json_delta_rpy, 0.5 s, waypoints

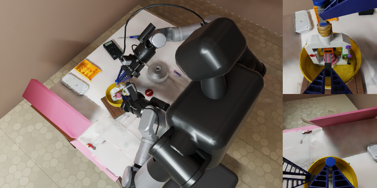R 440 3 209, 22 84 -50, 97 -24 2, 8. L 389 22 134, 85 -17 -50, -24 -97 -7, 11. Camera -42 415 1153, 32 -39 -86, -78 -62 -1

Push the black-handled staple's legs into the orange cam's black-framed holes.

{"right": {"rotation": {"roll": 0.0, "pitch": 0.1, "yaw": 0.0}, "grip": 0.00}, "left": {"position": {"x": 4.8, "y": -0.5, "z": -1.6}, "rotation": {"roll": 0.5, "pitch": -0.1, "yaw": -0.2}, "grip": 0.00}}
